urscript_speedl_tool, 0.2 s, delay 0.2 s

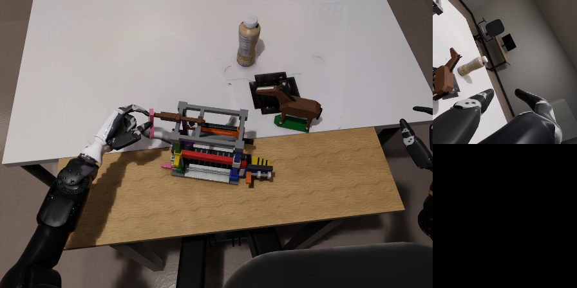R 381 556 340, -59 1 81, 36 -89 28, 26, tips -1 92 171, -1 139 178, -14 100 120, -32 100 120, -50 102 118. L -158 673 401, 98 -6 18, -18 -5 98, 15, tips -1 104 162, -4 139 173, 7 102 116, 26 106 115, 44 111 111. Camera 872, 0 90 45, 100 0 0

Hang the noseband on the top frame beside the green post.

speedl(in_tool([0.000, 0.000, 0.000, 0.00, 0.00, 0.00]), a=5) # right
rq_move(182) # right
set_thumb([0.000, 0.000, 0.000]) # right
set_index([0.000, 0.000, 0.000]) # right
set_middle([0.000, 0.000, 0.000]) # right
set_ring([0.000, 0.000, 0.000]) # right
set_little([0.000, 0.000, 0.000]) # right
speedl(in_tool([0.003, 0.004, 0.011, 0.36, -0.24, -0.10]), a=5) # left
rq_move(255) # left
set_thumb([0.000, 0.000, 0.000]) # left
set_index([0.000, 0.000, 0.000]) # left
set_middle([0.000, 0.000, 0.000]) # left
set_ring([0.000, 0.000, 0.000]) # left
set_little([0.000, 0.000, 0.000]) # left
